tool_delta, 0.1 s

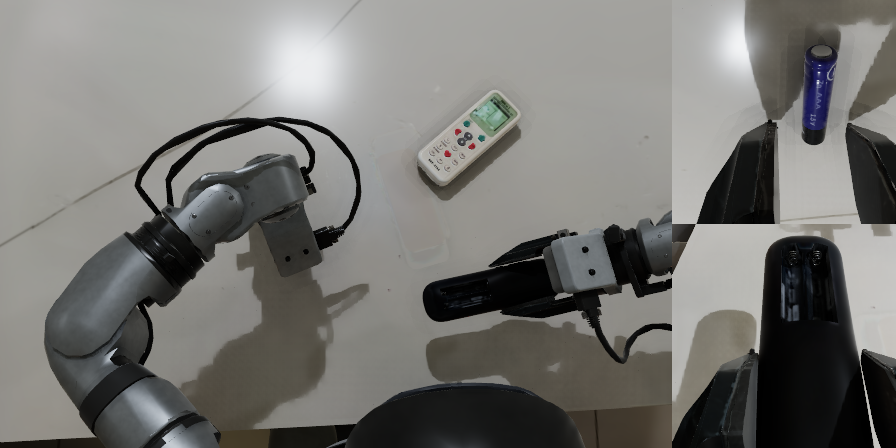R 173 648 84, -82 54 -17, -21 -2 98, 42. L -76 718 204, -10 96 25, -93 0 -37, 27. Camera 733, 0 97 23, 100 0 0

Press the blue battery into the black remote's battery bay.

R500500500500500500458 L504501502500502501473
